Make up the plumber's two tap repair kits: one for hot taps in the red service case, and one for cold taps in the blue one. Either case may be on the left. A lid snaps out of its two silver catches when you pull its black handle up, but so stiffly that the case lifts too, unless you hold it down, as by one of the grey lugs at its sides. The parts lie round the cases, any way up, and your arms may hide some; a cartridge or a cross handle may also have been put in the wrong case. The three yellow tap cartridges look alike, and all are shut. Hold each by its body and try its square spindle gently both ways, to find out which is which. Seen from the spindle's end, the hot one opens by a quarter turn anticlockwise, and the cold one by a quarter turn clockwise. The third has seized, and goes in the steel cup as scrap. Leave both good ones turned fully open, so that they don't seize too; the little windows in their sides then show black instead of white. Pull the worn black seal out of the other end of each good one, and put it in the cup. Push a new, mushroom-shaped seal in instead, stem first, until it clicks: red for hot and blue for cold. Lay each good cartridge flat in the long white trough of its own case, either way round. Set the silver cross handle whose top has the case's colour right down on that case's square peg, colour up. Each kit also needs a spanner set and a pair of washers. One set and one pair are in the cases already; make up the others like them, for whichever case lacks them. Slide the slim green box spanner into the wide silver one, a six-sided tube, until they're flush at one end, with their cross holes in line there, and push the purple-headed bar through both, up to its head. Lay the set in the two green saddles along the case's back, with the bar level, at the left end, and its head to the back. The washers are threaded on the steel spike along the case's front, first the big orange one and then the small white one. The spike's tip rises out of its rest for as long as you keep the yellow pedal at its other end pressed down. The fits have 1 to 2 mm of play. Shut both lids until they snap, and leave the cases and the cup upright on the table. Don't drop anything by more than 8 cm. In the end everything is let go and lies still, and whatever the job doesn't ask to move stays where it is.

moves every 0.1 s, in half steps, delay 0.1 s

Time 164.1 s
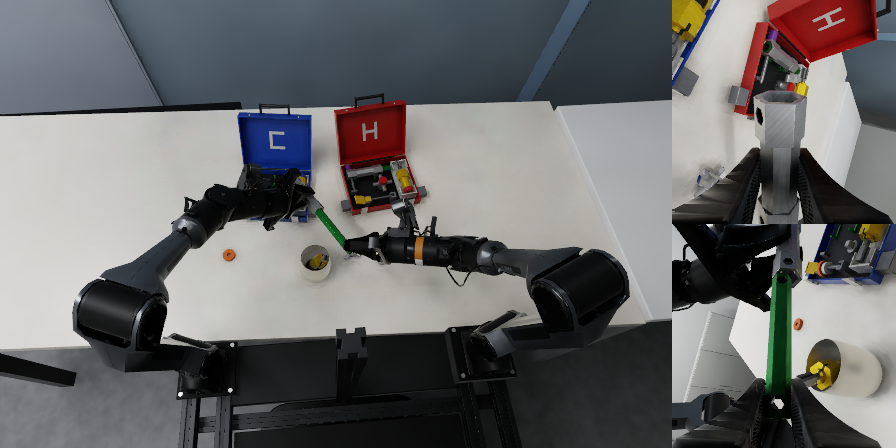C562 R504690338407531520536589529018 L484693370568554549543416533024

R498512504
R496508505
R496504508
R496504508
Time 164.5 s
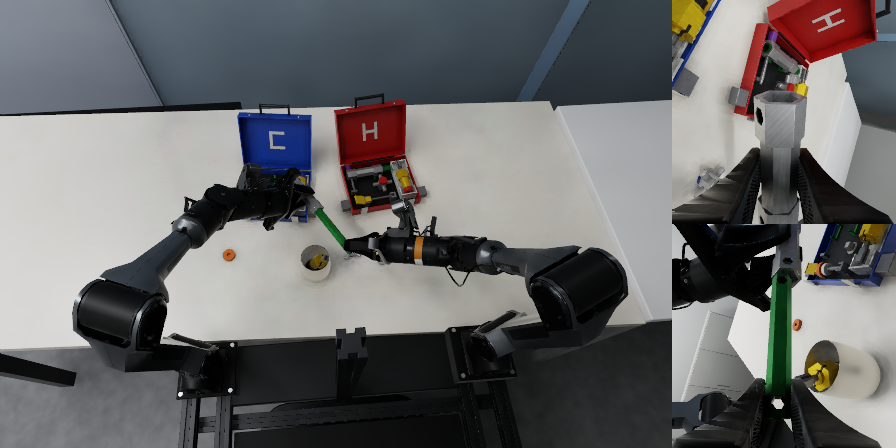C562 R504690339407531520536588530018 L484693370568554549543416533024

R497504509
R497504509
R497504509
R497504509
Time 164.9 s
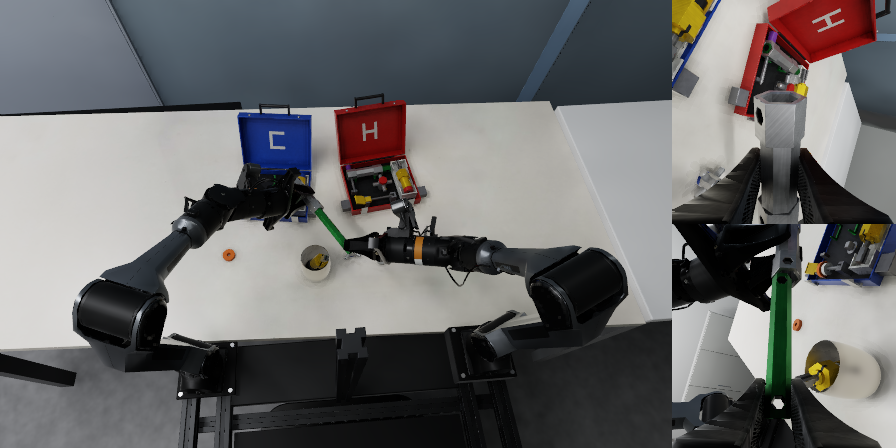C562 R504690339407531520536588529018 L484693371568554550543416533024

R498504511
R498504508 L502500496
R500504507 L504500495
R501504504 L506500494
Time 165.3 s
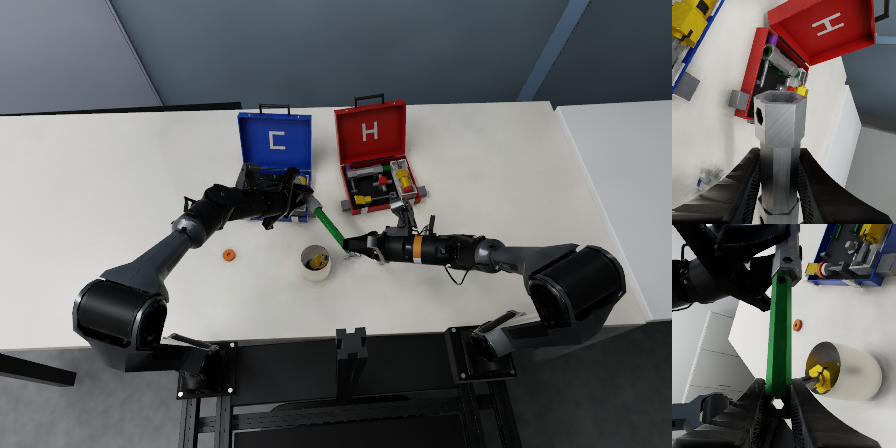C562 R503690339407531520536589529018 L483693371567554550543416532024

R502502503 L506500494
L506500494
L506500494
L506500494
L504500495
L504500495
L504500495
R507502500 L504500495
R516502499 L504500495
R517504500 L504500495
R513504501 L502500496
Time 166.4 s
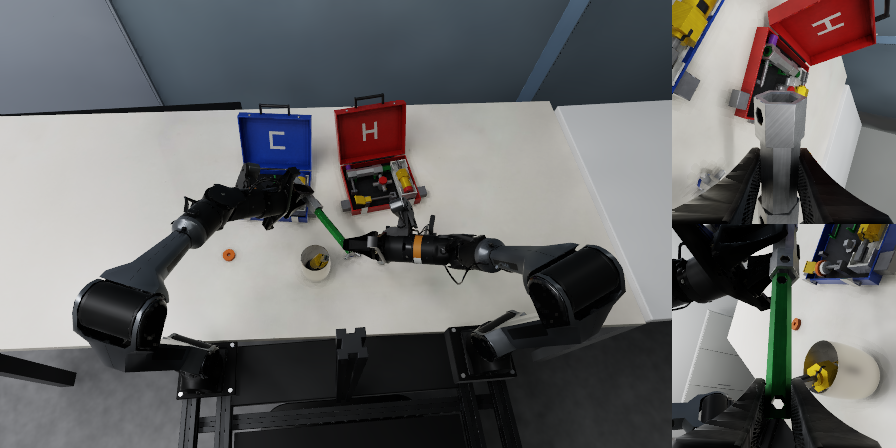C562 R504691340407532520537589528018 L485693369569554548543416533024

R506504494 L492500506
R502506492 L482500517505492504490
R501504490 L482500517505492504490
R499502488 L484500516504492502490
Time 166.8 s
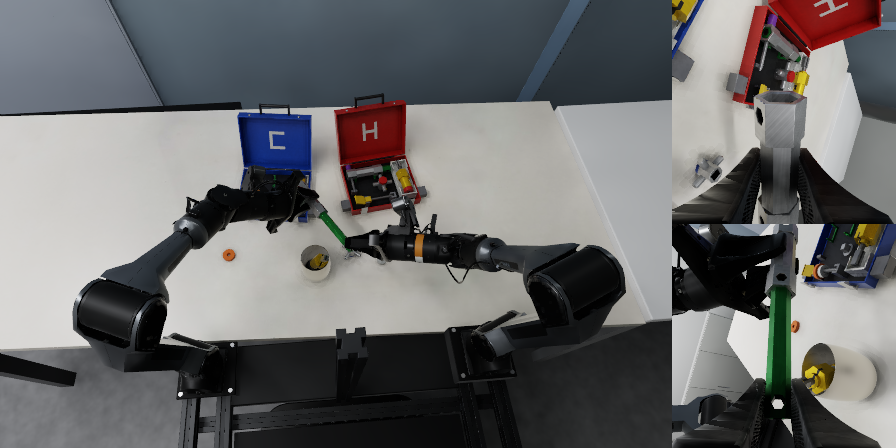C562 R504691340407532520537589528018 L486693368570554546543416533024

R501500490 L486500512504494502490
R502496492 L488500511504494502490
R504496492 L490500509
R508498494 L493498507
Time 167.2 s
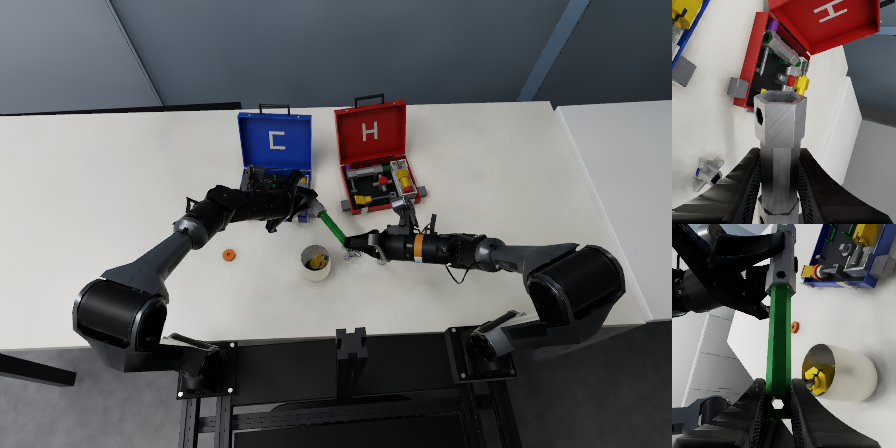C562 R504691340408532521537589527018 L485693369569554548543416533024

R508502494 L497498502
R508504497
R504506495
R502508492
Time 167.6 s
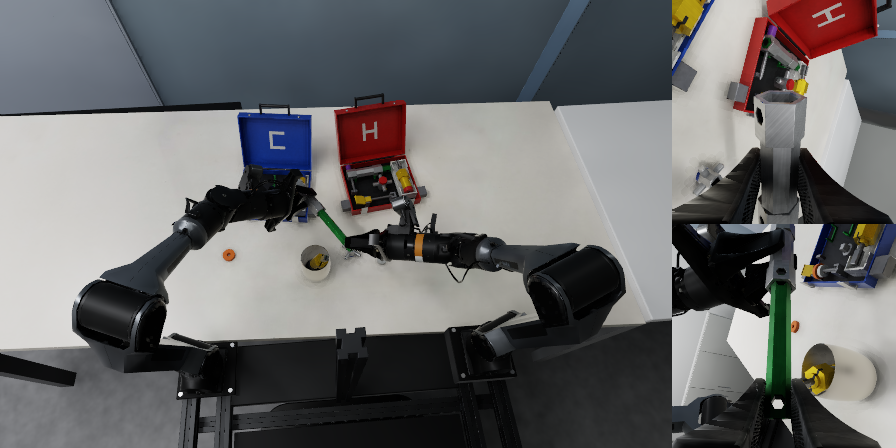C562 R504691340407532520537589528018 L485693370569554549543416532024

R498504494
R498500497
R499500496
R499500496
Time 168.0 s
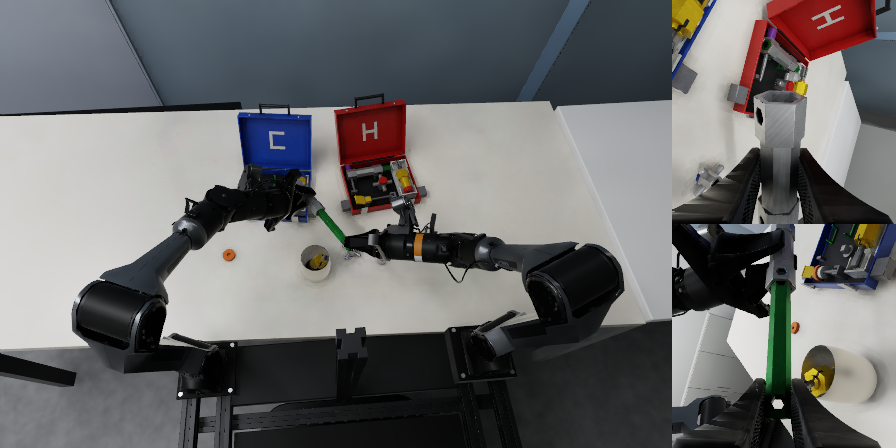C562 R504691341407532521537589528018 L484692370568554550543416532024

R501502494
R501502494
R501502494 L503502498
R501502494
R501502494
R501502494
R501502494
R501502494
R501502494
R501502494
R501502494
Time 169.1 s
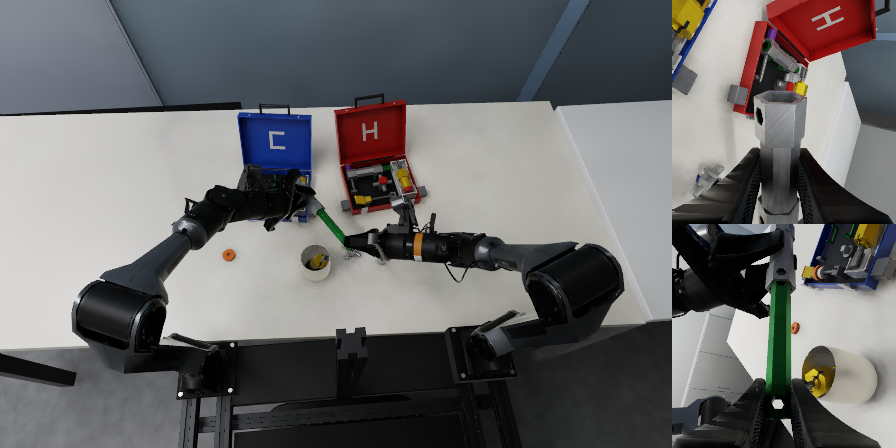C562 R504691341407532521537589528018 L484693370568554550543416532024

R499500496
hold
hold
R504500492
R508500487
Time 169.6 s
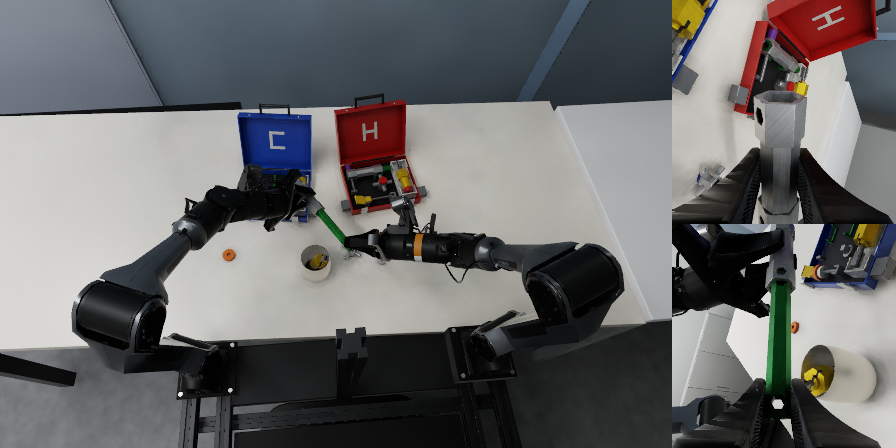C562 R504691340407532520537589528018 L484693370568554549543416532024

R512498485
R512498485
R509498489
R503496493
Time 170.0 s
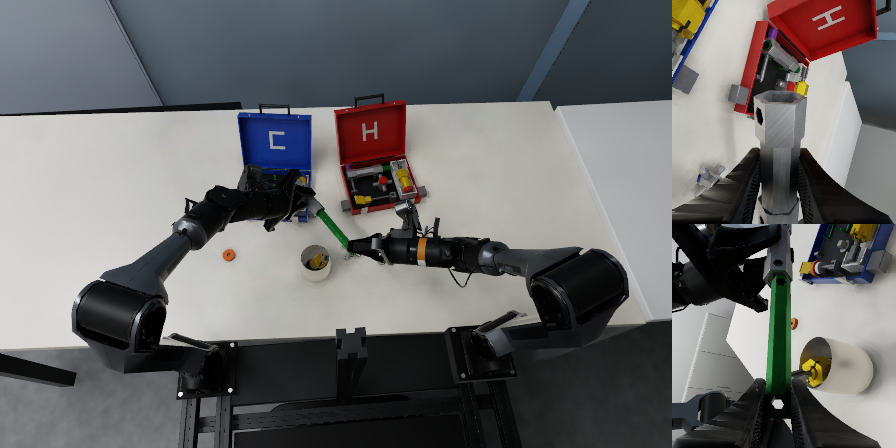C562 R506692338408533521537589527018 L484693370568554549543416532024

R499494496
R498492497
R498492497
R496492498
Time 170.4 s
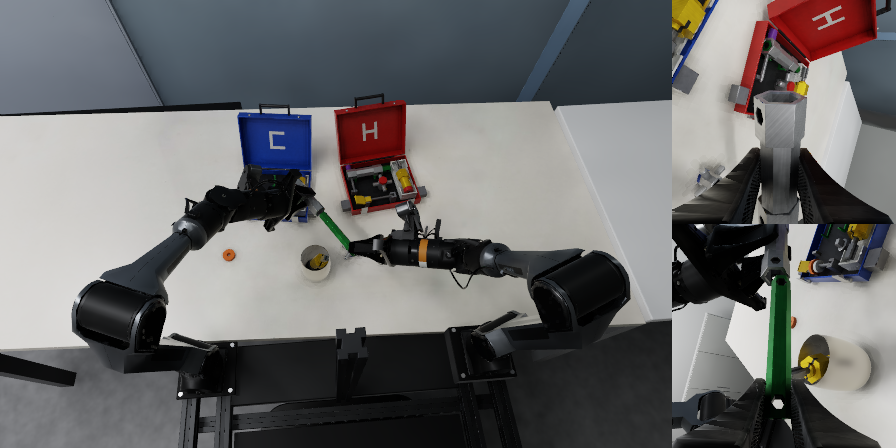C562 R506691338408532521537589527018 L484693370568554549543416532024

R497494499
R497496499
R497496499
R498496501
